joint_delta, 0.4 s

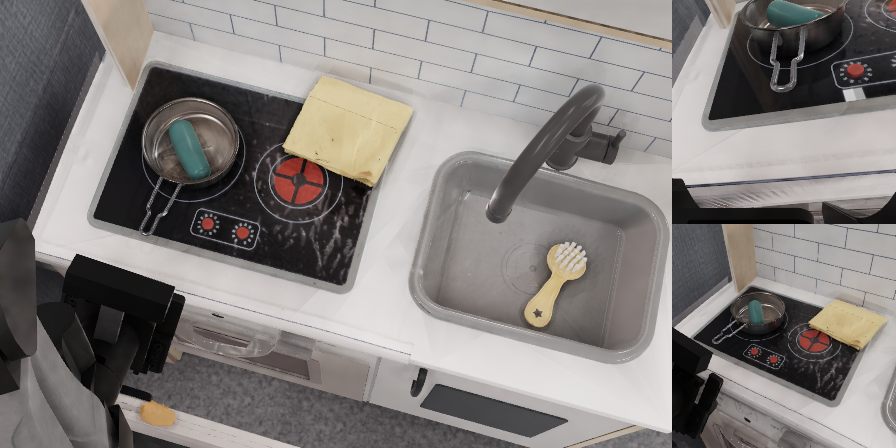R joints 33 123 4 82 22 29, 248 111 -62, 83 10 -55, -2 -98 -21, 61. Camera 97 -156 841, 31 9 -95, 27 -96 0

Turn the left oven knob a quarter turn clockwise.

R487505493517469500499
